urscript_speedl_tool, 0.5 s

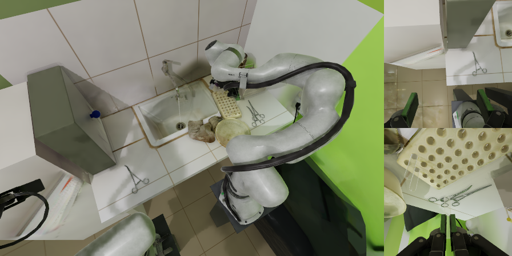R 261 832 696, 51 83 -22, 36 3 93, 9. L -418 474 94, -24 86 44, 88 0 48, 91. Camera 961, 0 86 51, 100 0 0

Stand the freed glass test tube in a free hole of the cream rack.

speedl(in_tool([0.018, -0.001, 0.025, 0.01, 0.00, 0.00]), a=5) # right
rq_move(255) # right
speedl(in_tool([0.000, 0.000, 0.000, 0.00, 0.00, 0.00]), a=5) # left
rq_move(0) # left
